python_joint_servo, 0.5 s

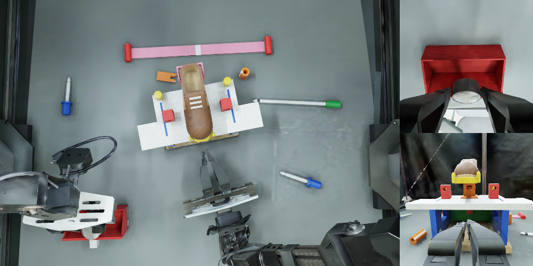R joints 25 50 6 93 -102 -32, 22 -14 72, 95 28 12, 29 -96 -3, 0. L joints -7 -10 48 -29 51 -81, -120 219 77, -38 -3 -92, 3 -100 2, 37. Camera 24 -4 714, 7 0 -100, 0 -100 -1
right.servo_j([0.431, 0.877, 0.110, 1.632, -1.780, -0.553])
right.gripper.move(0.000)
left.servo_j([-0.121, -0.178, 0.838, -0.499, 0.886, -1.418])
left.gripper.move(0.037)

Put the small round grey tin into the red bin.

right.servo_j([0.431, 0.880, 0.110, 1.632, -1.780, -0.547])
left.servo_j([-0.089, -0.062, 0.905, -0.578, 0.786, -1.284])
left.gripper.move(0.000)
